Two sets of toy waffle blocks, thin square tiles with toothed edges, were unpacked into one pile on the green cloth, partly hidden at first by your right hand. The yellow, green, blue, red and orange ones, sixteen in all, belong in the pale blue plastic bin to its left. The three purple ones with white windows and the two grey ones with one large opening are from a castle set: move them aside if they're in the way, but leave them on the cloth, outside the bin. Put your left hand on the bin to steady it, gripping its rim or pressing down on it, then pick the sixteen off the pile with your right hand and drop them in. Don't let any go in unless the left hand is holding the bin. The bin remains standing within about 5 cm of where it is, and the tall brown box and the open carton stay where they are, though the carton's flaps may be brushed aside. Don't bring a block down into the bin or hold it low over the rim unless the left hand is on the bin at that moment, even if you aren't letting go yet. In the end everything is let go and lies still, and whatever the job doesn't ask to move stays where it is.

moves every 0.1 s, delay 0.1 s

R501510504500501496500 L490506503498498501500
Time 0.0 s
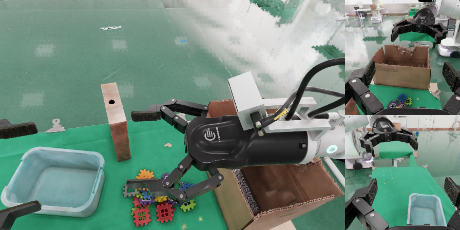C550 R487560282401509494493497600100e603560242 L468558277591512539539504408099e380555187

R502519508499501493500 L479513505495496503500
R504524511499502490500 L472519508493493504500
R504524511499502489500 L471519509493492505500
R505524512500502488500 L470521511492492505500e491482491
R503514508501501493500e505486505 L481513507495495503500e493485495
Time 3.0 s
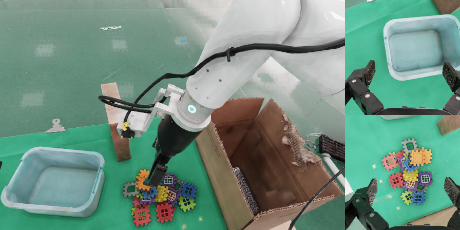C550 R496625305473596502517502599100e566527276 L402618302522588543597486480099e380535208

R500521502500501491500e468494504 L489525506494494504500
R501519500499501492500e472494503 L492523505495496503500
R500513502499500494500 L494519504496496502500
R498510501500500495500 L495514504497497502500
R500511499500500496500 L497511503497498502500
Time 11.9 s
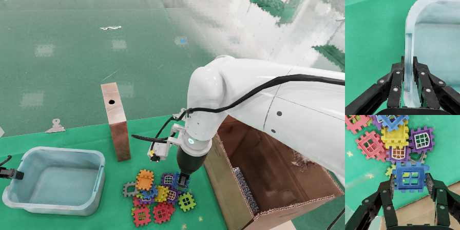C550 R518657310497600501527500596050e558536276 L397659311507595532600493498013e399547229

R467482501503499505490
R480489501502499503490
R480490502502498504490
R472487500503498505490
R466484501504499506490
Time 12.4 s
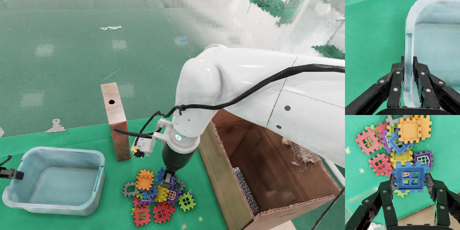C550 R506651309490599504525499597050e557533277 L397659311507595532600493498013e399547229

R478489502503499504490
R477490501502498505490
R471488501503498506490
R465486501504498507490
R477491501503498505490e501504500
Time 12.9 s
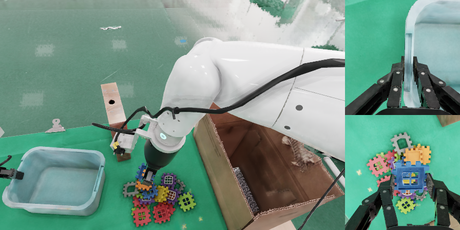C550 R490643309479597509523496597050e557531277 L397659311507595532600493498013e399547229

R476492501503498505490e500506499
R472493499503499506490
R466491498503498507490
R476494499502498505490
R475496499503499505490
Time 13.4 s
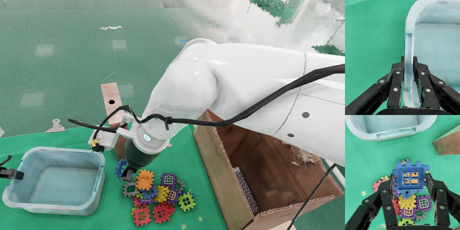C550 R476638309469594513520493598050e556533277 L397659311507595532600493498013e399547229

R469496499503499506490
R462495497503497507490
R475497499502498505490
R475501498503498504490
R468504500503498505490
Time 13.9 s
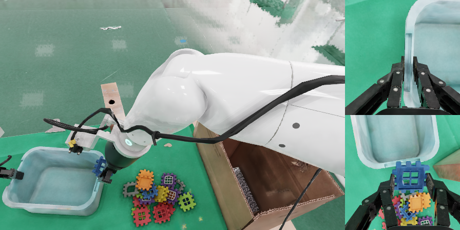C550 R463636309460590516519491598050e554535277 L397659311507595532600493498013e399547229

R461506497503497507490
R476505499502499505490
R479511499502499504490
R473518500503498505490
R470524498503498506490
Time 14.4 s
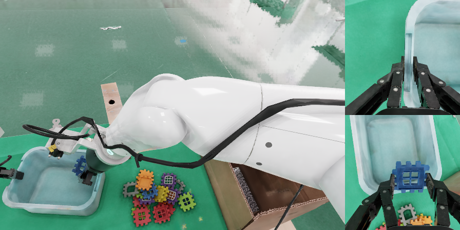C550 R447640310451585520517487598050e549542275 L397659311507595532600493498013e399547229

R481517498501499504490
R488521499501499503490
R489525501502499504490
R492529498501499503490e499528489
R494524499501499502490
